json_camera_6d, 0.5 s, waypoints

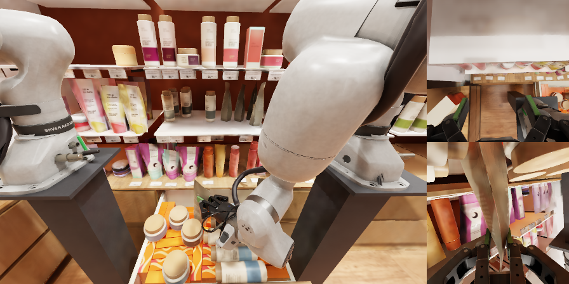R -44 232 619, -67 -14 73, -74 16 -65, 27. L -699 -354 432, -1 55 84, 100 -2 3, 91. Camera 851, 1 -89 -46
{"right": {"position": [-0.044, 0.232, 0.619], "rotation": [0.023, 0.977, 0.211, -0.741, 0.158, -0.652], "gripper": 0.027}, "left": {"position": [-0.699, -0.354, 0.432], "rotation": [-0.037, -0.835, 0.548, 0.999, -0.025, 0.030], "gripper": 0.091}}

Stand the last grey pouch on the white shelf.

{"right": {"position": [-0.050, 0.075, 0.569], "rotation": [-0.298, 0.923, 0.245, -0.913, -0.202, -0.353], "gripper": 0.000}, "left": {"position": [-0.699, -0.354, 0.432], "rotation": [-0.037, -0.835, 0.548, 0.999, -0.025, 0.030], "gripper": 0.091}}
